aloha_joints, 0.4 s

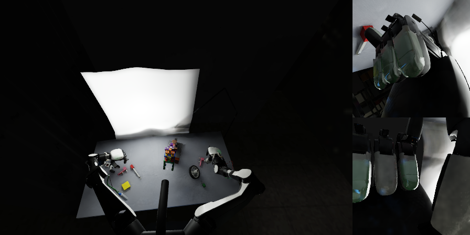R joints -58 -39 52 -126 -40 112, 424 -307 96, 24 72 -65, -95 31 -2, 36, tips 43 101 66, 48 43 75, 19 76 -1, 32 72 -13, 47 73 -29. L joints 84 -68 124 37 -86 2, 393 383 47, -42 -32 -85, 65 -76 -3, 36, tips 14 -102 67, 19 -43 74, 9 -76 -4, 27 -74 -14, 44 -77 -30. Camera -43 -41 1200, 63 -2 -78, -2 -100 1
[1.466, -1.179, 2.171, 0.639, -1.496, 0.034, 0.39, 0.014, -0.102, 0.067, 0.019, -0.043, 0.074, 0.009, -0.076, -0.004, 0.027, -0.074, -0.014, 0.044, -0.077, -0.030, -1.021, -0.678, 0.904, -2.196, -0.690, 1.954, 0.38, 0.043, 0.101, 0.066, 0.048, 0.043, 0.075, 0.019, 0.076, -0.001, 0.032, 0.072, -0.013, 0.047, 0.073, -0.029]

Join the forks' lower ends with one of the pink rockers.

[1.466, -1.179, 2.171, 0.639, -1.496, 0.034, 0.45, 0.014, -0.102, 0.067, 0.019, -0.043, 0.074, 0.009, -0.076, -0.004, 0.027, -0.074, -0.014, 0.044, -0.077, -0.030, -1.142, -0.844, 1.103, -2.293, -0.702, 2.088, 0.45, 0.044, 0.100, 0.066, 0.048, 0.043, 0.074, 0.019, 0.076, -0.001, 0.032, 0.072, -0.013, 0.047, 0.073, -0.029]
